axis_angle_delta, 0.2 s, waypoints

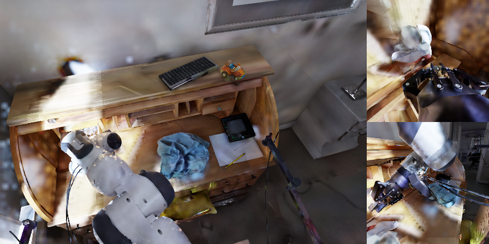R 725 384 382, 46 60 -65, 0 74 68, 22. Camera 67 37 1334, 57 -17 -80, -27 -96 1

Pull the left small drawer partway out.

position: -2.5 -0.6 0.5; rotation: -0.77 -0.18 -0.62 1.3; gripper: 0.0
